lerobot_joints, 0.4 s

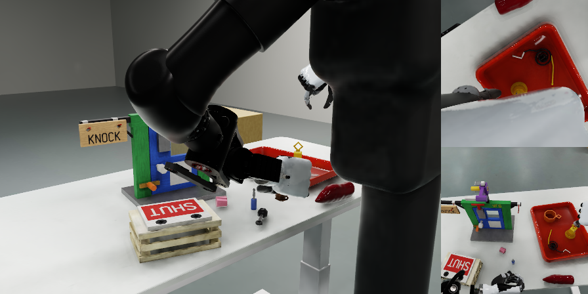R joints 87 -73 -20 108 -125 0 18, 348 -262 214, 0 0 -100, 49 87 0, 35, tips -29 103 192, -36 167 215, -42 112 160, -63 117 152, -84 123 145. L joints -26 26 -9 -87 -122 23 14, 233 9 63, 68 -37 -63, -56 -82 -12, 20, tips 22 121 188, 24 179 198, 32 129 148, 54 134 141, 75 138 136. Camera -334 658 391, 74 -62 -25, -64 -77 0
{"right_j1.pos": 87.4, "right_j2.pos": -73.1, "right_j3.pos": -20.0, "right_j4.pos": 108.0, "right_j5.pos": -124.8, "right_j6.pos": 0.1, "right_j7.pos": 18.1, "right_grip.pos": 38, "right_thumb_x.pos": -28.7, "right_thumb_y.pos": 102.6, "right_thumb_z.pos": 192.4, "right_index_x.pos": -36.4, "right_index_y.pos": 166.5, "right_index_z.pos": 214.9, "right_middle_x.pos": -42.2, "right_middle_y.pos": 112.4, "right_middle_z.pos": 160.4, "right_ring_x.pos": -63.0, "right_ring_y.pos": 117.2, "right_ring_z.pos": 152.1, "right_little_x.pos": -83.8, "right_little_y.pos": 122.6, "right_little_z.pos": 145.1, "left_j1.pos": -25.6, "left_j2.pos": 26.0, "left_j3.pos": -9.1, "left_j4.pos": -87.4, "left_j5.pos": -122.0, "left_j6.pos": 23.2, "left_j7.pos": 13.9, "left_grip.pos": 22, "left_thumb_x.pos": 22.5, "left_thumb_y.pos": 121.3, "left_thumb_z.pos": 188.3, "left_index_x.pos": 23.9, "left_index_y.pos": 178.6, "left_index_z.pos": 198.0, "left_middle_x.pos": 32.2, "left_middle_y.pos": 129.2, "left_middle_z.pos": 147.6, "left_ring_x.pos": 53.9, "left_ring_y.pos": 133.9, "left_ring_z.pos": 141.5, "left_little_x.pos": 75.3, "left_little_y.pos": 137.8, "left_little_z.pos": 135.7}

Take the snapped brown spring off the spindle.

{"right_j1.pos": 87.4, "right_j2.pos": -73.1, "right_j3.pos": -20.0, "right_j4.pos": 108.0, "right_j5.pos": -124.8, "right_j6.pos": 0.1, "right_j7.pos": 18.1, "right_grip.pos": 42, "right_thumb_x.pos": -28.7, "right_thumb_y.pos": 103.1, "right_thumb_z.pos": 192.4, "right_index_x.pos": -36.4, "right_index_y.pos": 166.5, "right_index_z.pos": 214.9, "right_middle_x.pos": -42.2, "right_middle_y.pos": 112.4, "right_middle_z.pos": 160.4, "right_ring_x.pos": -63.0, "right_ring_y.pos": 117.2, "right_ring_z.pos": 152.1, "right_little_x.pos": -83.8, "right_little_y.pos": 122.6, "right_little_z.pos": 145.1, "left_j1.pos": -22.2, "left_j2.pos": 20.4, "left_j3.pos": -9.6, "left_j4.pos": -79.1, "left_j5.pos": -127.0, "left_j6.pos": 24.8, "left_j7.pos": 16.8, "left_grip.pos": 0, "left_thumb_x.pos": 22.5, "left_thumb_y.pos": 121.3, "left_thumb_z.pos": 188.3, "left_index_x.pos": 23.9, "left_index_y.pos": 178.4, "left_index_z.pos": 198.0, "left_middle_x.pos": 32.2, "left_middle_y.pos": 129.2, "left_middle_z.pos": 147.6, "left_ring_x.pos": 53.9, "left_ring_y.pos": 133.9, "left_ring_z.pos": 141.5, "left_little_x.pos": 75.3, "left_little_y.pos": 137.8, "left_little_z.pos": 135.7}
